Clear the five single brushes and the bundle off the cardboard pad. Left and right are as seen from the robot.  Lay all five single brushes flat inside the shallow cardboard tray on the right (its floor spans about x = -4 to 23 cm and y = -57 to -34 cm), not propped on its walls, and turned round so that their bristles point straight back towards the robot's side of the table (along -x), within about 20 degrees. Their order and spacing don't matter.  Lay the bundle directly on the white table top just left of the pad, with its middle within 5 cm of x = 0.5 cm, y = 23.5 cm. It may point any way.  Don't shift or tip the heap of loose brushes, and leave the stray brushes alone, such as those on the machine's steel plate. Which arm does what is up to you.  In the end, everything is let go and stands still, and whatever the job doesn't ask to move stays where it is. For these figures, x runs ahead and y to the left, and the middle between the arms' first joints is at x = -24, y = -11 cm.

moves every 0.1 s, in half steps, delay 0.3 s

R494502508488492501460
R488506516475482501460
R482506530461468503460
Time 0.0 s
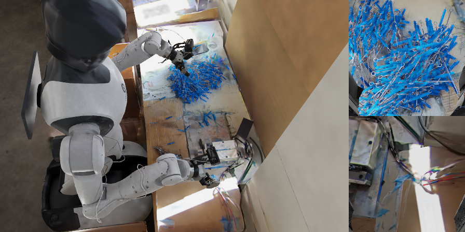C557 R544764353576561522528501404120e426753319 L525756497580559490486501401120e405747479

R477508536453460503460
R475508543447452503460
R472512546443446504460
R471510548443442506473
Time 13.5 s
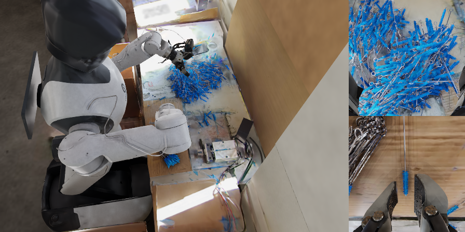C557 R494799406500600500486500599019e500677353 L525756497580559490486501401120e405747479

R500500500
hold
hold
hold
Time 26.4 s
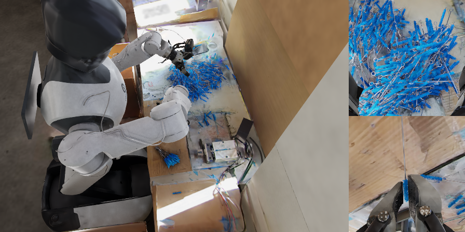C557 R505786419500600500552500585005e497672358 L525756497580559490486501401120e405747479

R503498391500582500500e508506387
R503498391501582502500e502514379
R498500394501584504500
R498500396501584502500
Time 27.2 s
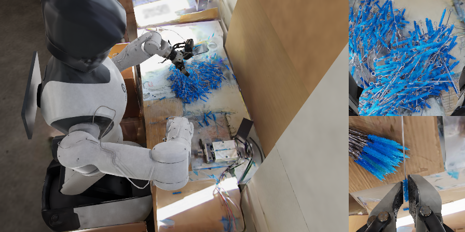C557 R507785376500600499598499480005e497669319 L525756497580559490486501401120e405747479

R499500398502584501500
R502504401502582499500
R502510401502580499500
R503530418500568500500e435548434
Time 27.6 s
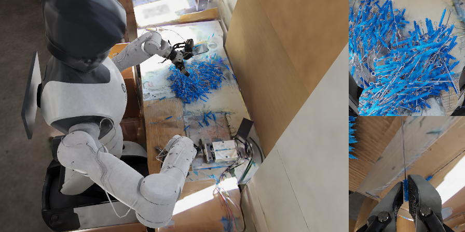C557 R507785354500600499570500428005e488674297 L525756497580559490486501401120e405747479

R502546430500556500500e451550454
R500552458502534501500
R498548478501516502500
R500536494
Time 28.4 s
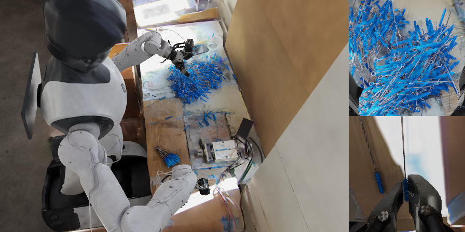C557 R508797332499600500513500401005e474685281 L525756497580559490486501401120e405747479

hold
hold
hold
hold
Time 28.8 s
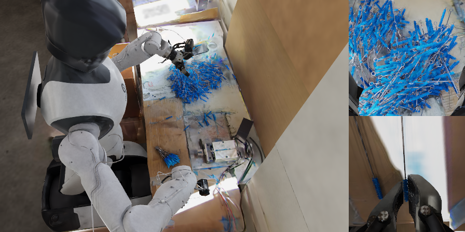C557 R508799332499600500513500401005e475686281 L525756497580559490486501401120e405747479

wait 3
R500500500500500500515
R500498500500500500515
R500484500500500500510
R500472500
R498446515501486498500
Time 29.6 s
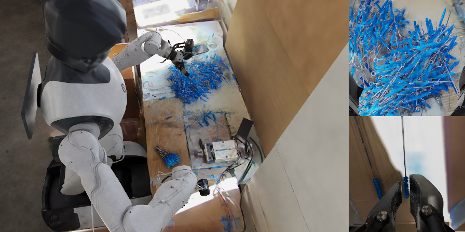C557 R508799332499600500513500401013e475686281 L525756497580559490486501401120e405747479

R495426533502470499500
R494436564502444499500
R494460585501424498500
R487482596502416499500
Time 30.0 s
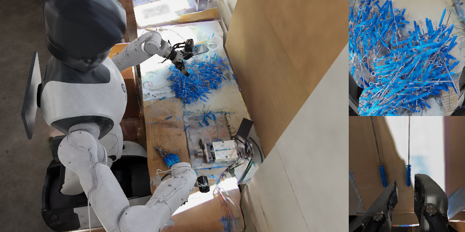C557 R507792334499600500520500402019e475683281 L525756497580559490486501401120e405747479

R486494594500416500500e559496566
R486498594499418498500e556504571
R483502597502418499500
R485502596502416499500
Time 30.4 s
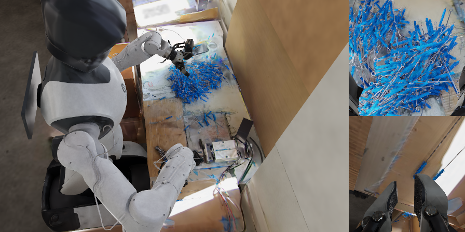C557 R506785351499600502567502426019e483677290 L525756497580559490486501401120e405747479

R488500593501418498500
R489500595501418498500
R489500595501418498500e530514581
R491500597503418497500e525520578
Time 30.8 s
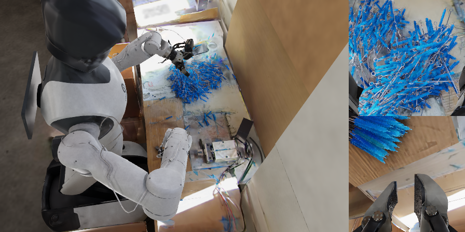C557 R503785371498600502597502477019e494676306 L525756497580559490486501401120e405747479

R487502598503418497500
R487500598503418497500
R487500598503418497500
R491500597503418497500e504524578
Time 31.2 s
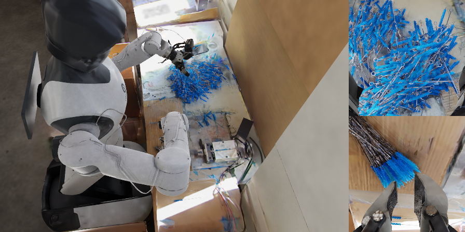C557 R500785390498600503593501536019e500678323 L525756497580559490486501401120e405747479

R489500597503418495500e499530575
R488500600505420496500
R484500601505420496500
R487504598503422497500e482498593
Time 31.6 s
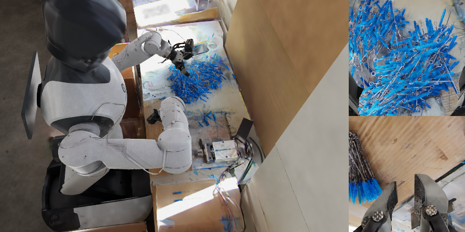C557 R498785409498600503556498583019e501680340 L525756497580559490486501401120e405747479

R483506599503422497500e471476607
R496514587502424493500e462468611
R499520582502428493500e455478607
R500536556500446494500
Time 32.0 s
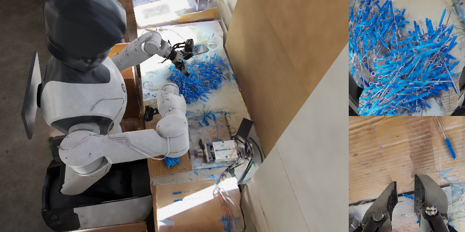C557 R494785429496600506503494600019e499684355 L525756497580559490486501401120e405747479

R505546538498466494500
R505542515499484496500
R502530506
R504516499
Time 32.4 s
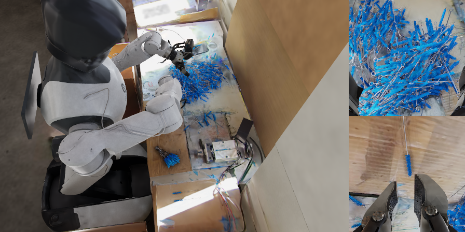C557 R492790444496600507460492591019e492681373 L525756497580559490486501401120e405747479

R502506499e503512495
Re503508495
hold
hold
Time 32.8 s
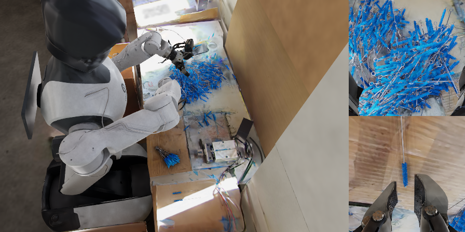C557 R492795445497600506456493589019e490685377 L525756497580559490486501401120e405747479

hold
R501506498500498500500
R499512498500496500500
R499514498500494500500
R500514500
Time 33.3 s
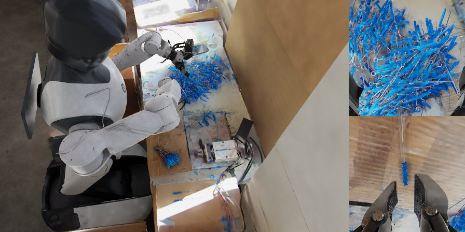C557 R492795445497600507455493589019e490686376 L525756497580559490486501401120e405747479

R502514499
R502514499e501524496
R500512500e502524493
R498508501
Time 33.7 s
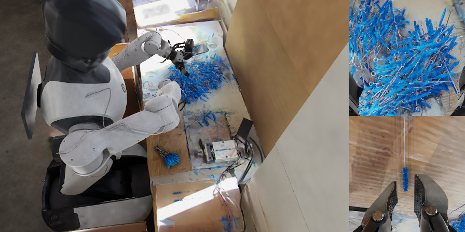C557 R492798445497600507453493588019e490687377 L525756497580559490486501401120e405747479

R500506500
R502506501
R504506501
R500500500
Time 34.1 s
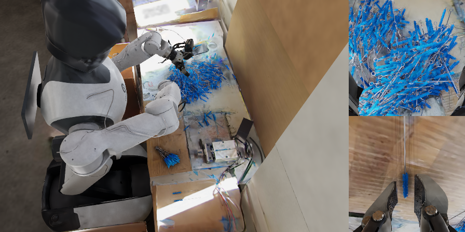C557 R492800445497600507453493588019e490690376 L525756497580559490486501401120e405747479

R500500500
hold
hold
hold
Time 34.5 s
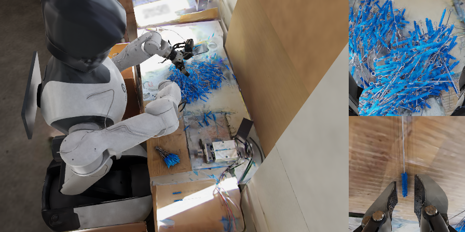C557 R492800445497600507453492588019e490691376 L525756497580559490486501401120e405747479

R500502500500500500495
R500502500500500500495
R500502500500500500494
R500502500500500500494
R500502500500500500495
R500500500500500500495
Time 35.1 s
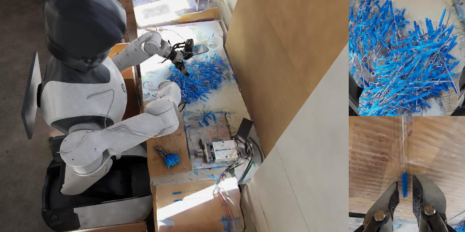C557 R492800445497600507453493588014e490691376 L525756497580559490486501401120e405747479

R500500500500500500495
R500500500500500500495
R500500500500500500495
R500500500500500500495
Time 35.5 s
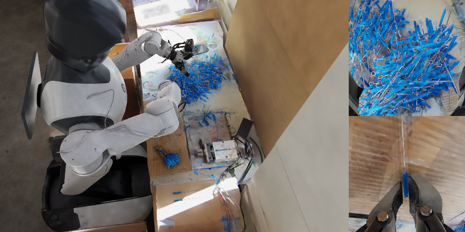C557 R492800445497600507453493588006e490691376 L525756497580559490486501401120e405747479

R500486500500500500495
R500472500500500500507
R502440487501510502500
R507420473501522502500
R514430442499548502500
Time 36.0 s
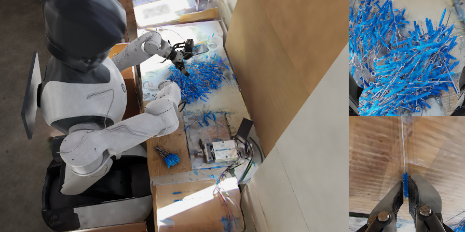C557 R492799445497600506453493588005e491690375 L525756497580559490486501401120e405747479

R514450414497570503500
R510476399498580507500
R512488392495584504500e525474407
R515494381493590504500e518462411
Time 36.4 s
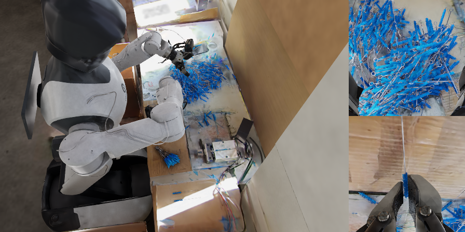C557 R494787437497600506477494597005e496684365 L525756497580559490486501401120e405747479

R516496372491592505500e511456411
R520496371490592503500e507466404
R517498382492584502500
R512498394497578503500
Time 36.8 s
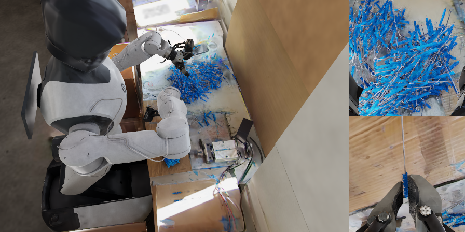C557 R495785419497600506532495595005e501681348 L525756497580559490486501401120e405747479

R512498394497580503500
R512496394495580504500
R510496395495580504500e473516389
R510496395496580501500e464524386
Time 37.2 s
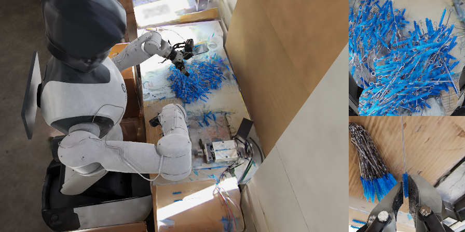C557 R499785396498600504581499558005e501677329 L525756497580559490486501401120e405747479

R505498398499582502500
R508498400499582502500
R509498397499582502500
R511498397499580502500
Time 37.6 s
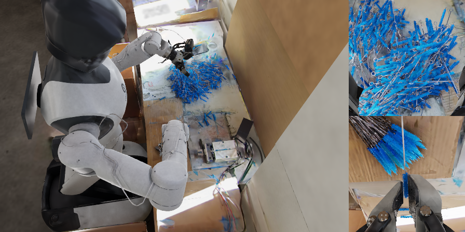C557 R502785375499600502600501503005e495679308 L525756497580559490486501401120e405747479

R509498397499580502500e424524412
R512498399498582501500e417528418
R508498400498584501500
R507506404498578501500
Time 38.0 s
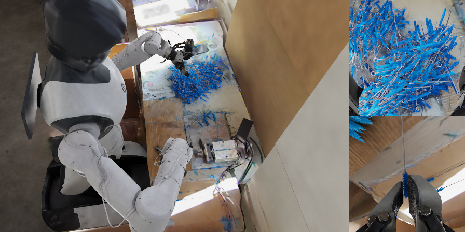C557 R504785354499600501585502448005e483681290 L525756497580559490486501401120e405747479

R511512409500574500500
R510530422500564500500
R508546435500552500500
R501550462500530500500
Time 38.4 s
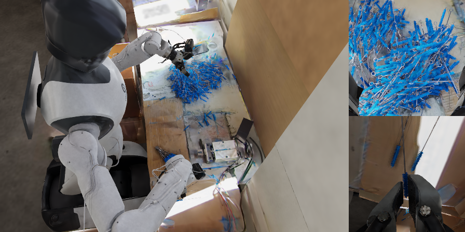C557 R506786334499600500543500410005e469686277 L525756497580559490486501401120e405747479

R501544481500512500500
R499532496
R500524500
R498516501
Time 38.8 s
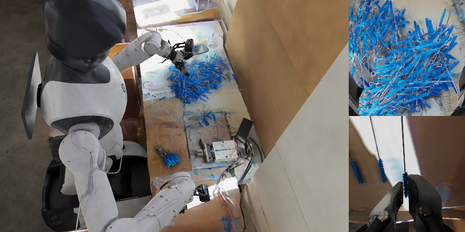C557 R507794323500600500514500401005e464688274 L525756497580559490486501401120e405747479

R498510501e500512500
R501504502
R500502500
hold
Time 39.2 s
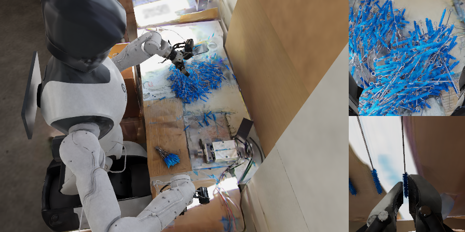C557 R507799323500600500514500401005e465690275 L525756497580559490486501401120e405747479

hold
hold
hold
hold
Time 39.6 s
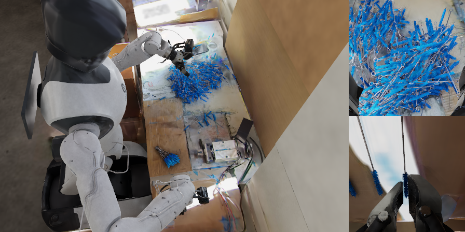C557 R507800323500600500514500401005e465691275 L525756497580559490486501401120e405747479

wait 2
R502498501500500500515
R501498502500500500515
R500484500500500500510
R500472500
R499446517502490501500
R498426534502480501500
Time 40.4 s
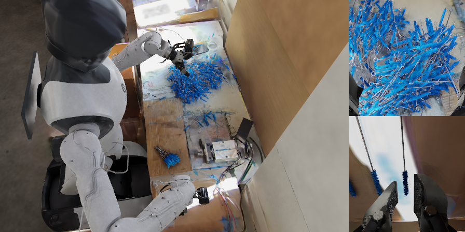C557 R507799323500600500514500401018e465691275 L525756497580559490486501401120e405747479

R496436576508452500500
R489458610512430499500
R481480625512420499500
R480494623512418499500e567512549
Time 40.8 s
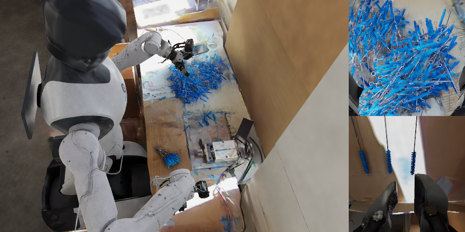C557 R506789327498600501525502403019e464688274 L525756497580559490486501401120e405747479

R480500623512418499500e566520555
R476502624514420498500
R476502624513420496500
R478500623515420494500
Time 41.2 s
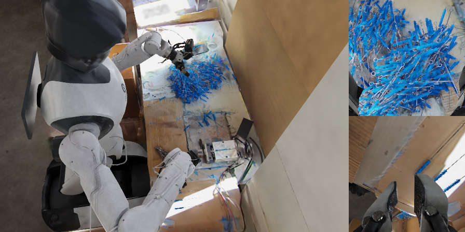C557 R503785351497600509573508432019e475688282 L525756497580559490486501401120e405747479

R481500625516420491500
R480500623516422489500e549526581
R480500623515422487500e541530584
R476502624517422489500
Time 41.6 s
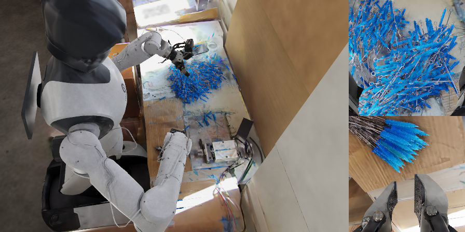C557 R499785376493598517598509484019e488690296 L525756497580559490486501401120e405747479

R477502626519424486500
R480500623518424484500
R478500623518424482500
R481500625517426480500e509530593
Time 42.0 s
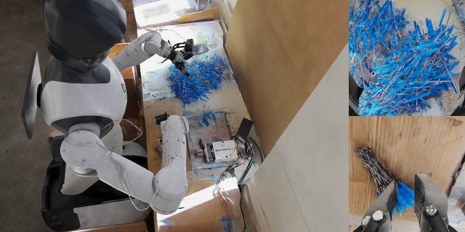C557 R496785401491597524591499541019e496694313 L525756497580559490486501401120e405747479

R476500624519424480500e503528595
R475500626522426481500
R476502622521428479500
R478502621520428477500
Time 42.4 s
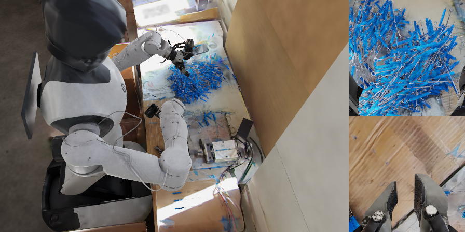C557 R492785426489595531555480581019e500697332 L525756497580559490486501401120e405747479

R477504619519428473500e484460622
R481504620521430471500e472456625
R490516605517438472500
R491526595515446475500
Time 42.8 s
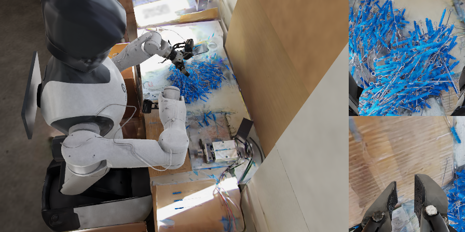C557 R487784451485591539503460592019e498699351 L525756497580559490486501401120e405747479

R492538571509464483500
R490544551505480488500
R493538527503492495500e472546525
R494528514e481544508
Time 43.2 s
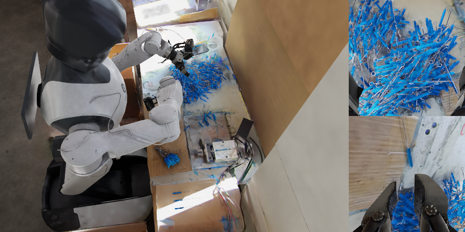C557 R485787472483588545458453578019e492695372 L525756497580559490486501401120e405747479

R493514506
R497506503
R496500501
hold
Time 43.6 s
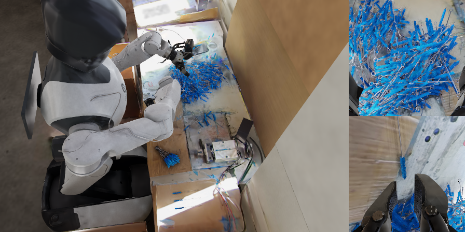C557 R484794477484588545452453574019e486702378 L525756497580559490486501401120e405747479

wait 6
R499504504500496500500
R498510507500494500500
R498514507499494498500
R497512505
R499512502e490522501
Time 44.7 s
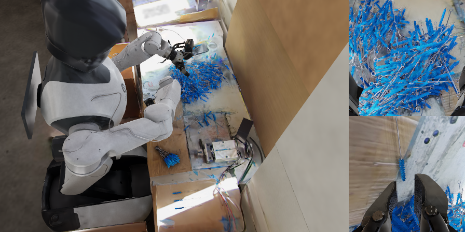C557 R484794478482587545451452573019e486703378 L525756497580559490486501401120e405747479

R498514501498498501500e491528498
R496514501
R500510500
R498508501
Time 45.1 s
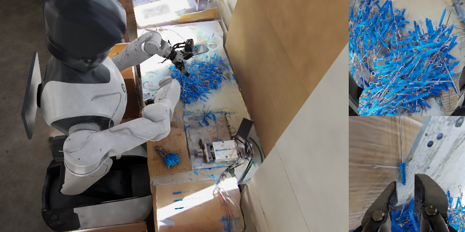C557 R483797479482588544448454572019e484705380 L525756497580559490486501401120e405747479

R498508501
R498508501
R498506501e496518495
R500500500
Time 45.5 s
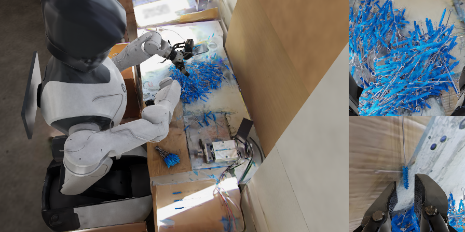C557 R484798479482588544449453572019e482708380 L525756497580559490486501401120e405747479

R500500500500500500500
hold
hold
hold
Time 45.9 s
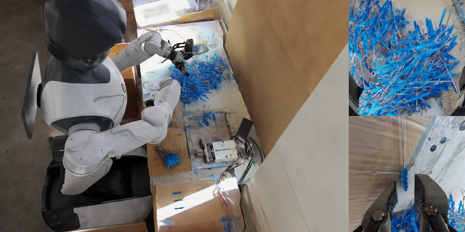C557 R483799479482588544448454572019e482710380 L525756497580559490486501401120e405747479

hold
R500506500500500500495
R500510500500500500495
R499510498500500500494
R499508496498500501494
R499506496498500501495
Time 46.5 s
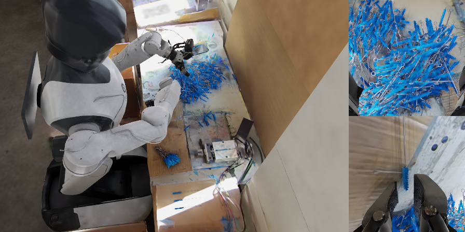C557 R484799479482588544448454571016e482710380 L525756497580559490486501401120e405747479

R497506497498500501495
R496504499500500500495
R498502499500500500495
hold
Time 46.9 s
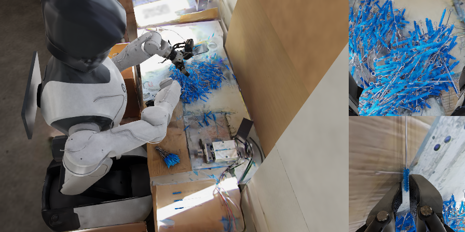C557 R484800479482588544447454572006e481710380 L525756497580559490486501401120e405747479

hold
hold
R501502498498500501507
R501488496
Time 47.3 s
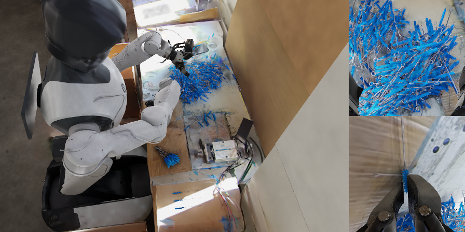C557 R483800479482588544447454571004e481710380 L525756497580559490486501401120e405747479

R502474493
R504444480499506502500
R506422465497512505500
R514428427488534514500
R517446395478556523500e550508393
